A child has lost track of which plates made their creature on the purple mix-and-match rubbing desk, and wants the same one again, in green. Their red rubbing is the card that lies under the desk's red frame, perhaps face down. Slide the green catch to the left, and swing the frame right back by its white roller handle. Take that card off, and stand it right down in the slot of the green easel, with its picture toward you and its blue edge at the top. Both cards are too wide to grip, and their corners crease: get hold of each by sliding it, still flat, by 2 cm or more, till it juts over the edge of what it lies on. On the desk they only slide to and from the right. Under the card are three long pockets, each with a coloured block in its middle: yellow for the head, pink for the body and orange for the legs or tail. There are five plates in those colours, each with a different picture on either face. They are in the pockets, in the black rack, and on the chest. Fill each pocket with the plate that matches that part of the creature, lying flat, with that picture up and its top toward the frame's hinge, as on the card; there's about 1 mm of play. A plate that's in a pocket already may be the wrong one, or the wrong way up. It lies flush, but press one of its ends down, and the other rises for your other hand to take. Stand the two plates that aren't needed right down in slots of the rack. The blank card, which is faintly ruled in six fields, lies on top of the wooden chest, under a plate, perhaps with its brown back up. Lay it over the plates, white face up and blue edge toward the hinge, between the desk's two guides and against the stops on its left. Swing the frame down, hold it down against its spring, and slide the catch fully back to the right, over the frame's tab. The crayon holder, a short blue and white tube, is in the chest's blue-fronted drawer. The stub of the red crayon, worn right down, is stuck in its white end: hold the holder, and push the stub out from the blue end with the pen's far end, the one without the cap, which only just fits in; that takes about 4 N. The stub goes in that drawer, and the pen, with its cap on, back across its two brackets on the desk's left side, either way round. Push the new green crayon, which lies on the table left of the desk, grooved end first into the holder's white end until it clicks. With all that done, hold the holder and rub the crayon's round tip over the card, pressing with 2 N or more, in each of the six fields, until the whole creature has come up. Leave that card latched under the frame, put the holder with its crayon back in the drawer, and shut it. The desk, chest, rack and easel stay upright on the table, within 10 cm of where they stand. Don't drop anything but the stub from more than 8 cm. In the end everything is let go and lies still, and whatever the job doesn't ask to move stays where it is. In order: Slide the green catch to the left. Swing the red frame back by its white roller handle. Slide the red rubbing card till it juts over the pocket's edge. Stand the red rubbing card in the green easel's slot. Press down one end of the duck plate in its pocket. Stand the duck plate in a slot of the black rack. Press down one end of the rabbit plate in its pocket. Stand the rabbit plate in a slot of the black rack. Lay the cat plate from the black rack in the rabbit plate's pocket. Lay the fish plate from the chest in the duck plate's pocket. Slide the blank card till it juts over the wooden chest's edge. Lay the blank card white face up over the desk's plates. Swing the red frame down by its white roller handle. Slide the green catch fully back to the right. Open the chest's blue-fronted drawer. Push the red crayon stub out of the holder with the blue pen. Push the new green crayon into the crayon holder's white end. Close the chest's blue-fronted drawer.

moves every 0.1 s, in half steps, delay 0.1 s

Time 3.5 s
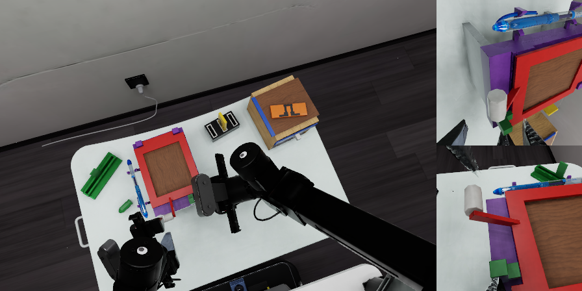C576 R489666259420557483480501598000 L472659246507583555470449581044

R565478542483522504514
R570468552464540510507
R554464555445556516507
R538462557436562523500
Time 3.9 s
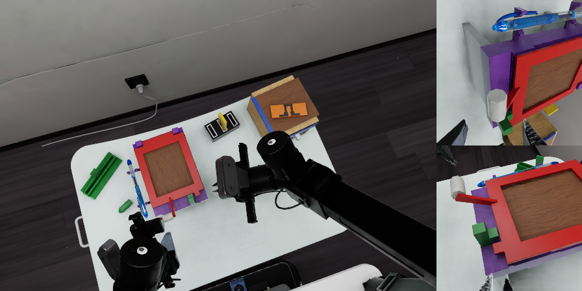C576 R500663267416553489496514599008 L472659246507583555470449581044

R519472552427562528509 L500510506
R509480550425560534508 L500520513
R493494547421554539511 L499526519
R481508544420548543507 L501528520
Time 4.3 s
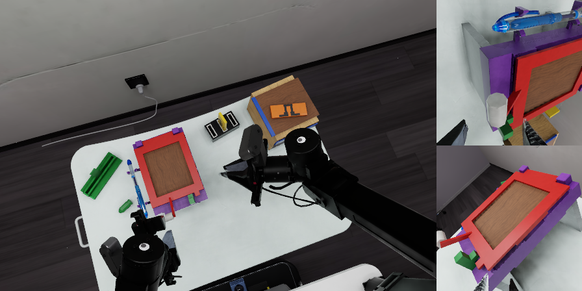C576 R503659276407536504525556579017 L473661247507583555470449581044

R464524538418542546506 L503526516
R454530538420540549500 L501524513
R446534529423532550500 L501516509502500501465
R447532527430526550500 L503508503500500500465
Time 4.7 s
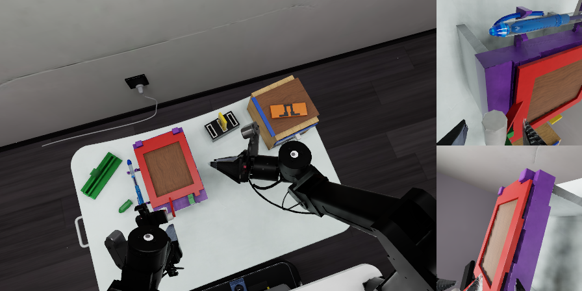C576 R496667281402516514520592532024 L473665250507583555470449581037

R459518523450520541500 L499502502500500500479
R474508518465516530500 L500502500500500500493
R490494515485510518500 L500502500500500500493
R500494513495508509500 L500502500500500500493
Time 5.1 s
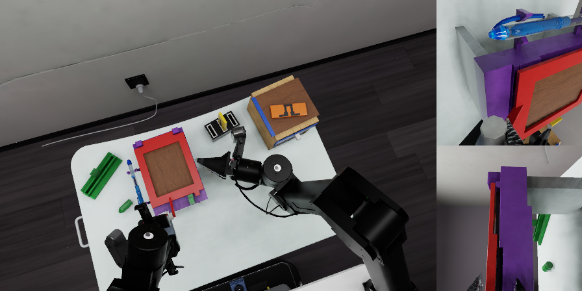C576 R488672283402502521502600501025 L473666250506583555469449580017

R505494510500506504500
R505496508501506503500
R505498508499506502500
R505498508501506503500
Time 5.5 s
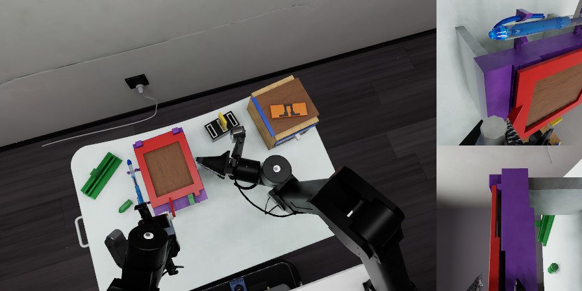C576 R488672284402500521500600500025 L473666250506583555469449580017

R504498506
R503500503
hold
hold
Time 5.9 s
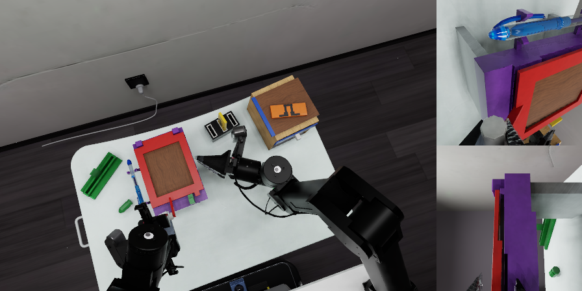C576 R488671284403499523499600500025 L473666250506583555469449580017

hold
L498474506504500501490
L496450511509500504490
L492424522513500505490
L487408529517500506490
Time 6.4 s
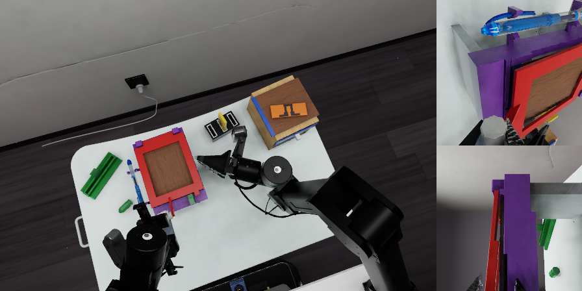C576 R488671284403499523499600500025 L472662251506582556470448580017

L481396546521500508490
L477388560524500509490
L474392574524502509490
L473404577523502507490
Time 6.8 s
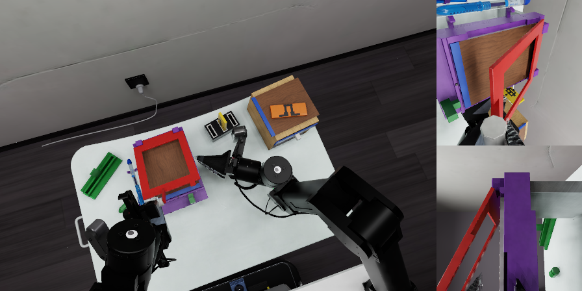C576 R488671284403499523499600500025 L469644260502575566472437573017

L471422583521502506490
L469434589519504507490
L466446596519504507490
L465458598517504506490
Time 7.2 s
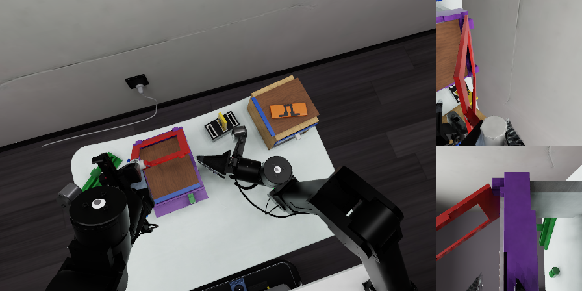C576 R489671284403499523499600500025 L463628277498565576476426562017

L465472600517504506490
L464482602517504506490
L464496602517504506490
L465506600515504506490
